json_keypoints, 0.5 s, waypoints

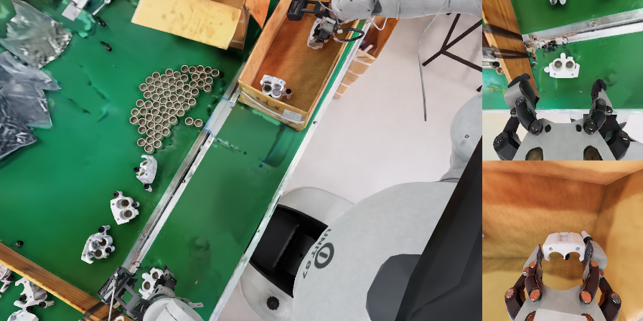R 348 -582 82, 28 -8 -96, 19 -97 14, 80. L 338 276 117, 42 11 -90, -5 -99 -14, 103. Camera 239 22 926, 11 -17 -98, -85 -53 0
{"right": {"points": [313.7, -572.0, 196.3, 338.3, -533.6, 74.7, 357.0, -630.5, 88.6]}, "left": {"points": [287.8, 262.9, 225.2, 334.9, 214.5, 108.4, 341.1, 336.7, 125.5]}}

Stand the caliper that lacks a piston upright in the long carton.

{"right": {"points": [312.1, -572.8, 178.2, 339.1, -549.0, 58.5, 352.1, -616.7, 68.2]}, "left": {"points": [288.0, 262.4, 225.3, 335.1, 213.4, 108.7, 341.5, 335.8, 125.4]}}
